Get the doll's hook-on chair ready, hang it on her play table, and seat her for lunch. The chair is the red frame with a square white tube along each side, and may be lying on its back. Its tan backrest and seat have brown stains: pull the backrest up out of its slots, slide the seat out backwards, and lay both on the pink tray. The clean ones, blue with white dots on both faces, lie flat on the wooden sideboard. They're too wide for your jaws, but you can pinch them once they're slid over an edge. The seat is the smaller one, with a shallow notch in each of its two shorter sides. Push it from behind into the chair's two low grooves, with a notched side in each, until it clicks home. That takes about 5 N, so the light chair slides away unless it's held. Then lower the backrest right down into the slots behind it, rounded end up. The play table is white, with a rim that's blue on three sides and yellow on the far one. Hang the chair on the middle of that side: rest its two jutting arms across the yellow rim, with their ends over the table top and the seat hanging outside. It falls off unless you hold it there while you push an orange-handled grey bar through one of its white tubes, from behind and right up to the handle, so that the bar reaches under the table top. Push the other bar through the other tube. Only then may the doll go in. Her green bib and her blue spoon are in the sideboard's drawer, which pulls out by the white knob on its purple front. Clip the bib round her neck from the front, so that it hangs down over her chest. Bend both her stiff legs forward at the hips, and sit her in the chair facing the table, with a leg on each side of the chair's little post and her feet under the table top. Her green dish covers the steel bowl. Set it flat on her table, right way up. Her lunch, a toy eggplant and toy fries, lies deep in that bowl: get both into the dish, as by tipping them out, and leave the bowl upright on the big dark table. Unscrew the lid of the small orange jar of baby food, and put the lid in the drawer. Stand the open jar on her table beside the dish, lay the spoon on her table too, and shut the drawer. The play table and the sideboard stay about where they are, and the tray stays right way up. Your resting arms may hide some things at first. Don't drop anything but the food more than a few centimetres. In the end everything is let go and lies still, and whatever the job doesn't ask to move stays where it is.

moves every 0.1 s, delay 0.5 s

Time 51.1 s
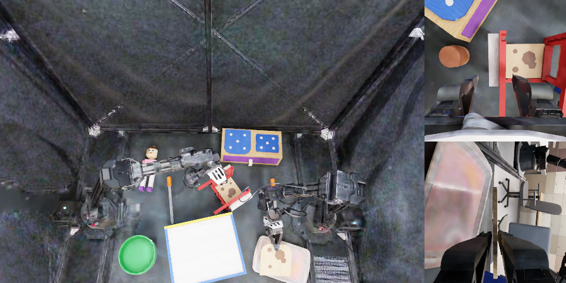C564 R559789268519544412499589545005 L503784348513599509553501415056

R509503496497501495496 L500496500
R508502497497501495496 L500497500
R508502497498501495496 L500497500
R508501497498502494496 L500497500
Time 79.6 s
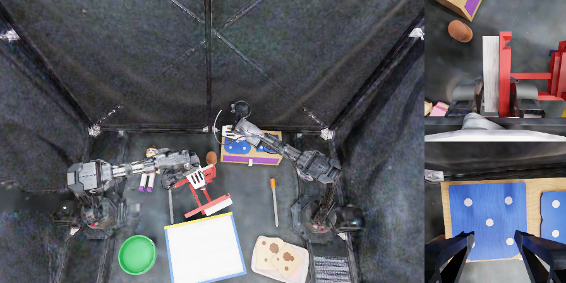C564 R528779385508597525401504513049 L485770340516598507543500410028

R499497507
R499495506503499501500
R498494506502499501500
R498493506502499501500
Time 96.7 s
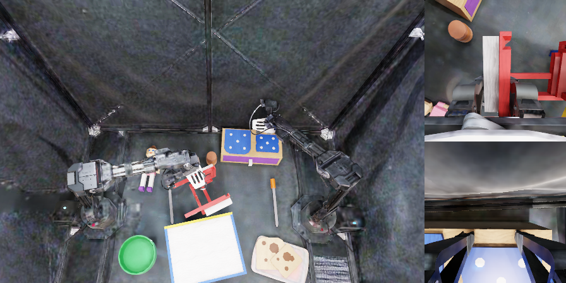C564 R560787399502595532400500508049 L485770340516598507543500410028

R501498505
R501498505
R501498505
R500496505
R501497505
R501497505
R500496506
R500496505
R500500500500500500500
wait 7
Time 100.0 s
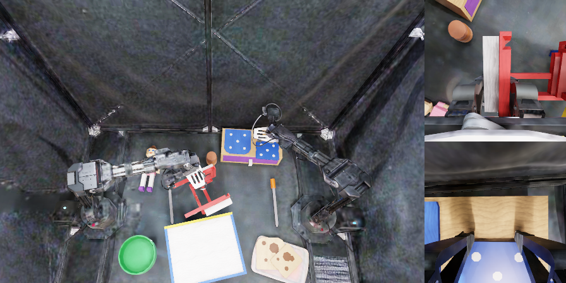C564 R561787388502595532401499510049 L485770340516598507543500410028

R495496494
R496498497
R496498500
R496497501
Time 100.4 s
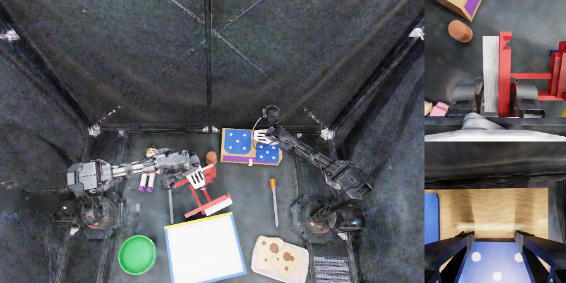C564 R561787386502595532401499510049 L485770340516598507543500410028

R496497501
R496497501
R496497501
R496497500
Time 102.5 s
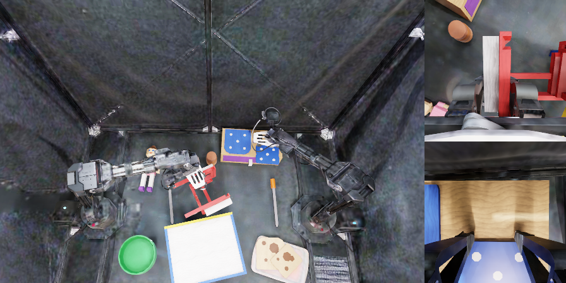C564 R560787383502595531400500509049 L485770340516598507543500410028

R510471451504488478500
R517483454504484468500
R521488456505483464500
R519493461507481462495
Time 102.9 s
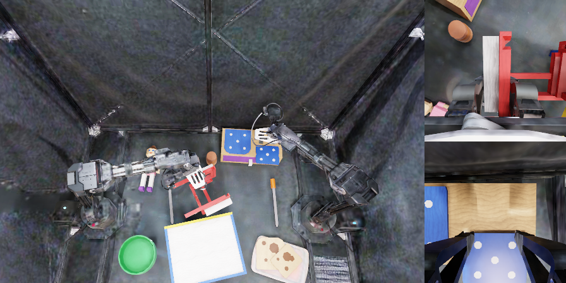C564 R561776380504595530400502509049 L485770340516598507543500410028

R515496466509481463495
R506504475512480464500
R499510482515479465500
R490517491518477468500
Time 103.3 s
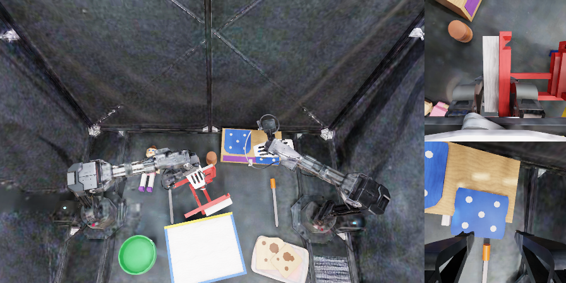C564 R564767361525591534405530492049 L485770340516598507543500410028

R483522496520475470500
R478526502521475472500
R475528504521474474500
R477525505518477478500
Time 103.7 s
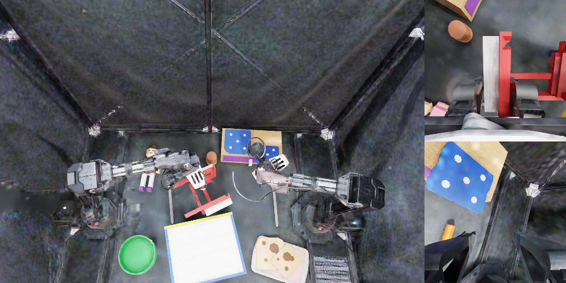C564 R568768349551569551432569475045 L485770340516598507543500410028

R478521505516480481500
R486515509512486487500
R493510511509490492500
R499505516505495496500
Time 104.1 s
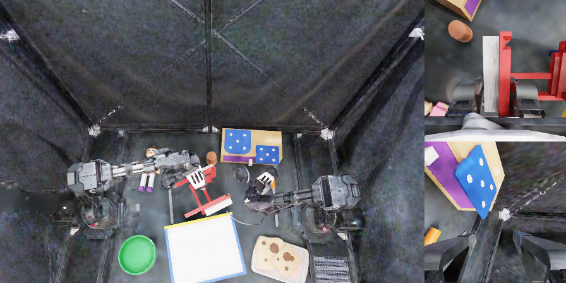C564 R563775347553539575466591476045 L485770340516598507543500410028

R503503519503498499500
R505501518
R506501516
R504500510
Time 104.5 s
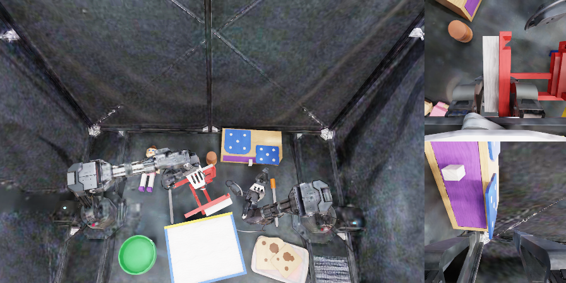C564 R556784349537512592497599489045 L485770340516598507543500410028

R502499506
R501499503
R502499503
R501499503
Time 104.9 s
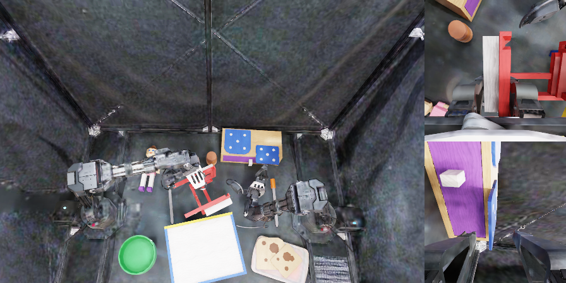C564 R557785354533509594499600491045 L485770340516598507543500410028

R502499503
R502499503
R501499503
R502499503
R502499503
R502499503
R501499503
R502498503
R502499502
hold
R501498502
hold
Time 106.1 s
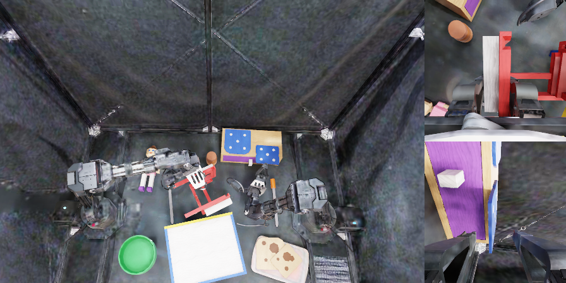C564 R557786355533508594500600491045 L485770340516598507543500410028

R501499502
R501499502
R501499502
hold
R502499502
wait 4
R502500506
R504501513
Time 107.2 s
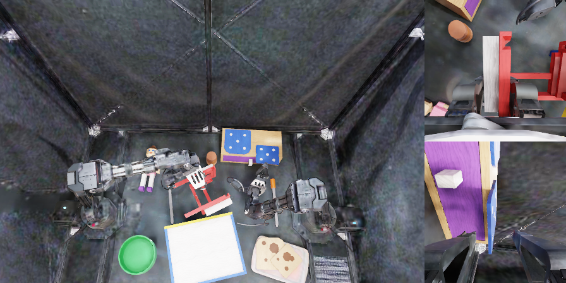C564 R557786356534508594499600492045 L485770340516598507543500410028

R505502516
R505502516
R504502514
R503501513
R503501511
R502501509
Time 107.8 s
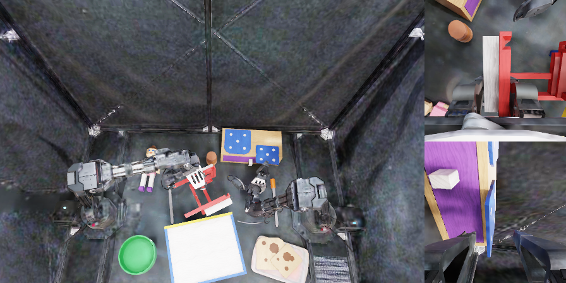C564 R558785358534507594499600493045 L485770340516598507543500410028

R500500505
hold
R499500500499500500460
R499500500499500500460
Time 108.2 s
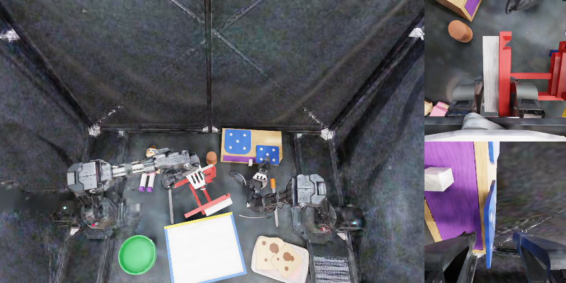C564 R560786363534507594499600493045 L485770340516598507543500410028

R499500500499500500470
R499500500499500500490
R499500500500500500495
R499500500500500500495
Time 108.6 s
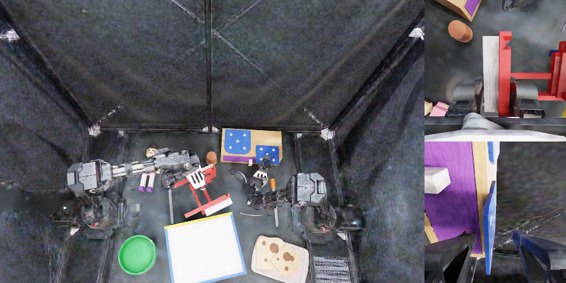C564 R561786365534507594499600493037 L485770340516598507543500410028

R499500500500500500495
hold
hold
hold
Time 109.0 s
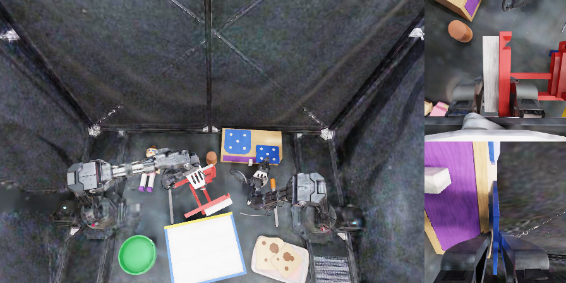C564 R561786365534507594499600492005 L485770340516598507543500410028

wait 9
R500491496
R500482492
R501476490500501503495
R501475489500502504495
R509480493499514511495
R516486496499525519495
R519490497499533524495
R519494497499536525495
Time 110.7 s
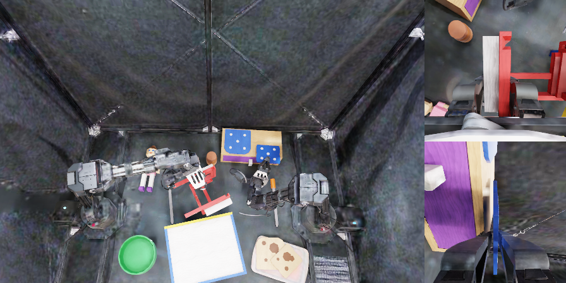C564 R561783364535507593501600492005 L485770340516598507543500410028

R515495493498537526495
R510495490497537526495
R506496488496537525495
R504497487496537524495
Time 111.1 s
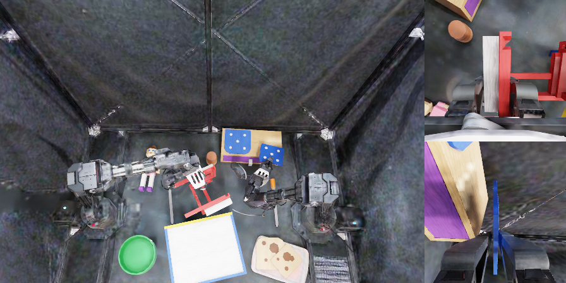C564 R564778361551514585486599492005 L485770340516598507543500410028

R503499485495538523495
R501499485494538523495
R501501485493538523495
R500501485493538522495
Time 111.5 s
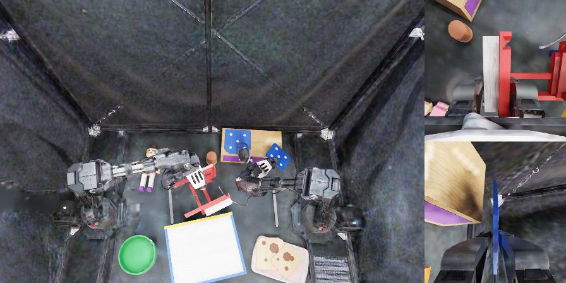C564 R569778359576535555457590503005 L485770340516598507543500410028

R498501485492538522495
R496500485491538521495
R490496488491539521495
R485494490491539520495
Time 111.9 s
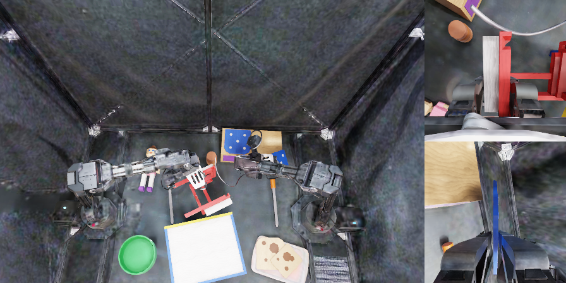C564 R569779353581557514441577522005 L485770340516598507543500410028

R481492490489538519495
R479491490488537519495
R477492488487537517495
R476493486486538516495
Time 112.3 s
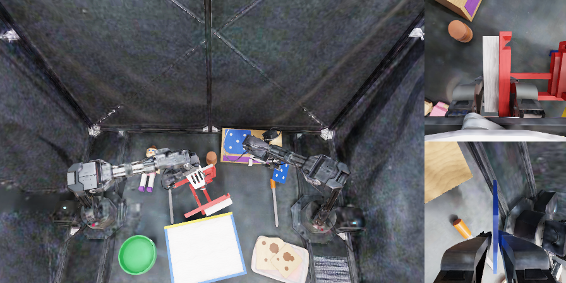C564 R569780348561574472440567544005 L485770340516598507543500410028

R476494483483538515495
R476494482481538514495
R475492487480537512495
R474489492479537511495
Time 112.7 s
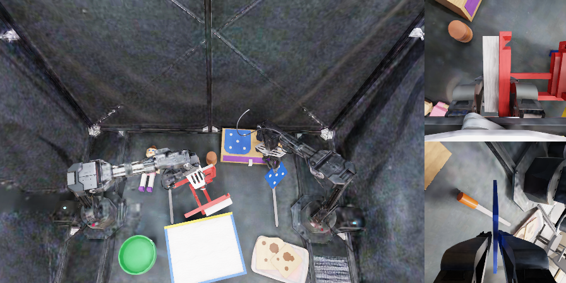C564 R564779346529577444450563560005 L485770340516598507543500410028

R473487497479537510495
R473485500478536509495
R472485501476536509495
R471484501475537509495
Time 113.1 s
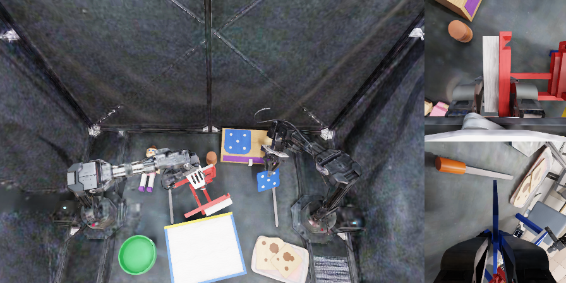C564 R555778341481563425471570566005 L485770340516598507543500410028

R471485501474537508495
R471486501473536507495
R478491505473535505495
R484495508473533504495
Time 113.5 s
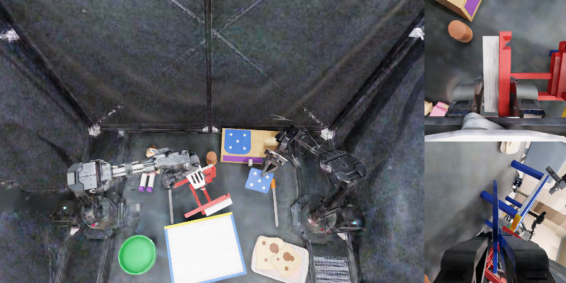C564 R548775340447542427487582556005 L485770340516598507543500410028

R490500507478527502495
R494505506482522501495
R494508502488513500495
R494510500493507500495
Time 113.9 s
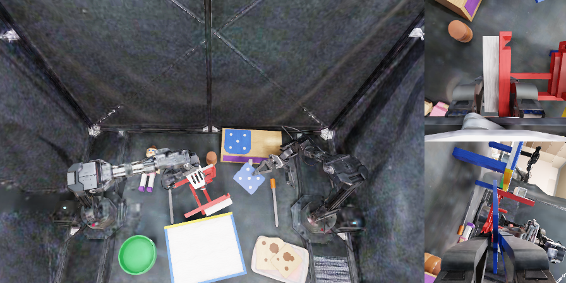C564 R538771341413513452499596527005 L485770340516598507543500410028

R494511497496503500495
R495511497497502500495
R497508496497501500495
R498505496
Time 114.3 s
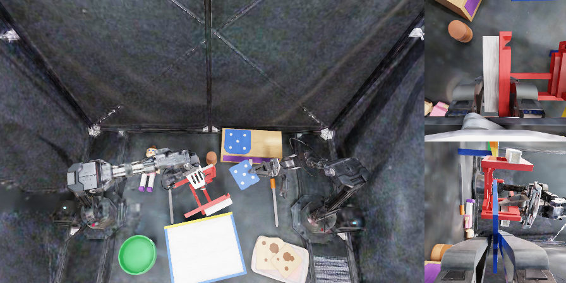C564 R534772343402501479501600504005 L485770340516598507543500410028

R499502497
R499501498
R500502498
R500502497
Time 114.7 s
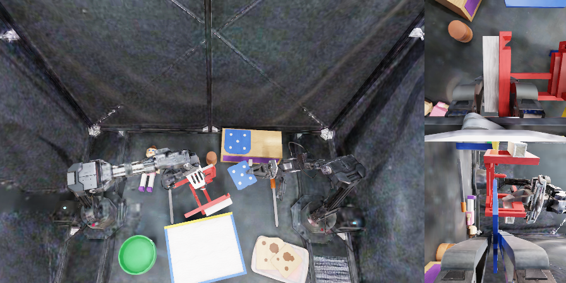C564 R533774344402500483500600501005 L485770340516598507543500410028

R500502497
R500501497
R500501497
R500501498
R500501497
R500502497
R500501497
R500502497
R500501498
R500501498
R500501498
R500501497
R500502497
R499501498
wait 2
R500501498
hold
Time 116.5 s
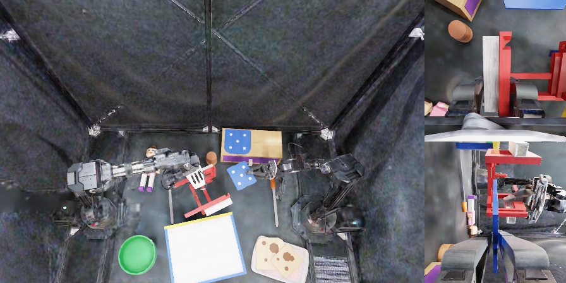C564 R532775343401500483500600500005 L485770340516598507543500410028

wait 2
R498500498
R495500496
R494500496
R494501496
R494501497
R494500497
R494501496
R494501496
